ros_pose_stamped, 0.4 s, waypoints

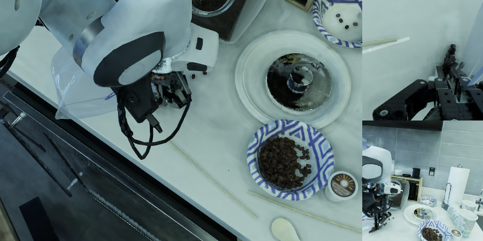R 480 70 21, -1 0 -100, -9 100 0, 14. Camera 297 -290 836, 21 34 -92, 85 -52 0
pose: {position: {x: 0.4800, y: 0.0702, z: 0.0208}, orientation: {x: 0.043, y: -0.999, z: -0.001, w: 0.003}}
gripper: {position: 0.0141}

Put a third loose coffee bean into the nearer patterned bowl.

pose: {position: {x: 0.4805, y: 0.0703, z: 0.0194}, orientation: {x: 0.044, y: -0.999, z: -0.003, w: 0.000}}
gripper: {position: 0.0148}
